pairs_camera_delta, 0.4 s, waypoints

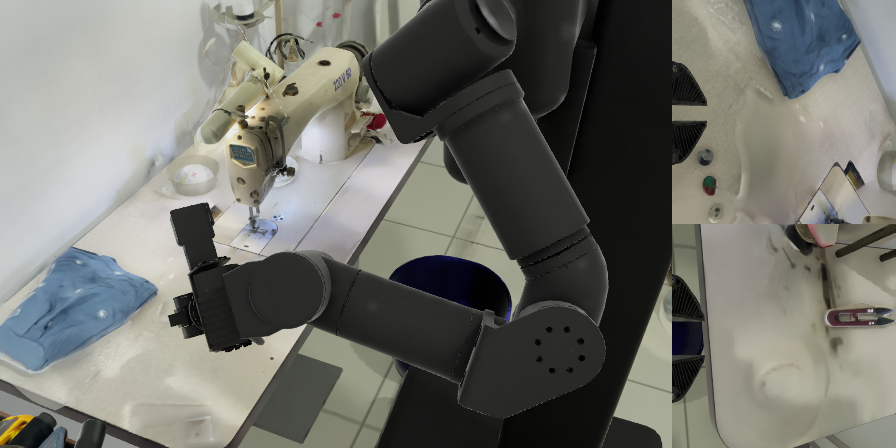R 263 -268 1580, -48 52 71, 47 -53 71, 26. L -199 126 969, -32 16 93, 90 -25 35, 13. Camera 794, 0 -80 -60

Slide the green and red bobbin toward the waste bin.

R: position x=+0 y=+0 z=+0 rotation rx=-0.1 ry=+0.0 rz=+0.0 grip=-1 | L: position x=+53 y=+16 z=+57 rotation rx=-3.4 ry=+7.2 rz=+2.5 grip=-1
